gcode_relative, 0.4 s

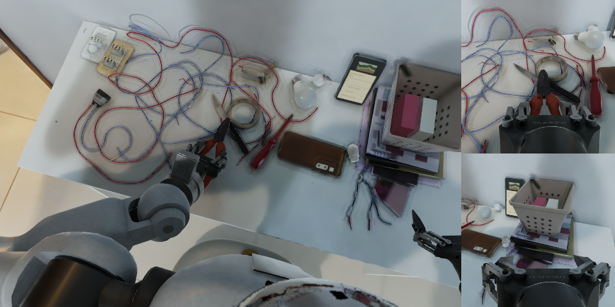R 306 -336 153, 79 22 -57, 28 -96 1, 102. L 343 175 59, 70 -10 -71, -14 -99 1, 54. Camera 75 59 971, 27 8 -96, 27 -96 0

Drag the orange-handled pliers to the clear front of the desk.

T2 G91 G1 X-38.0 Y-19.1 Z-0.9 A-0.1 B0.0 C-21.5 S12.4
